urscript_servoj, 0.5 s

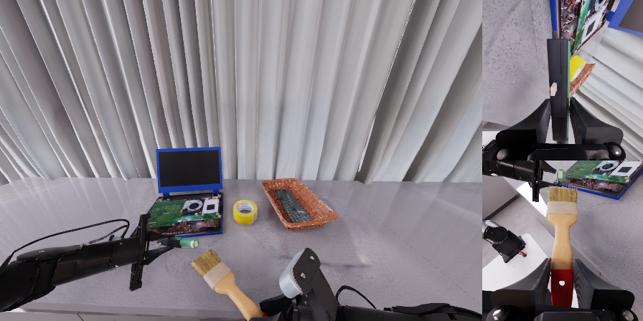R joints 68 50 -35 -4 26 30, 113 -47 147, 35 74 -57, 71 -61 -35, 27. L joints 16 71 -31 -79 55 -11, 281 191 110, 60 -66 -46, 66 7 75, 23. Camera 1 -14 472, 93 -1 -37, -2 -100 0
servoj([1.1823, 0.8709, -0.6074, -0.0740, 0.4508, 0.5205]) # right
rq_move(186) # right
servoj([0.2827, 1.2306, -0.5333, -1.3829, 0.9517, -0.1934]) # left
rq_move(196) # left

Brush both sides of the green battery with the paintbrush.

servoj([1.1618, 1.3280, -0.9034, -0.0845, 0.4597, 0.5200]) # right
rq_move(255) # right
rq_move(255) # left
